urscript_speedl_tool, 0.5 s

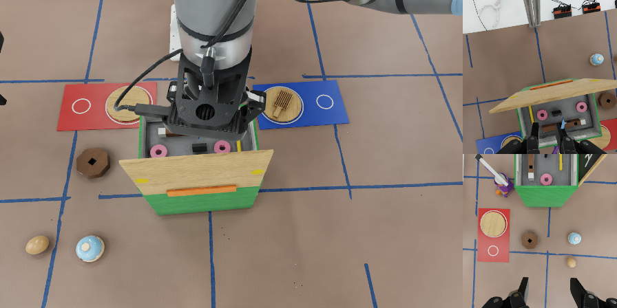R -372 441 256, 0 100 0, 9 0 -100, 65. L -4 421 241, 0 100 0, -99 0 12, 30. Camera 810, 4 91 41, 100 -4 0

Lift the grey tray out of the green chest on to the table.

speedl(in_tool([0.000, 0.000, 0.000, 0.00, 0.00, 0.00]), a=5) # right
rq_move(63) # right
speedl(in_tool([-0.035, 0.059, 0.112, 0.00, 0.00, 1.81]), a=5) # left
rq_move(168) # left
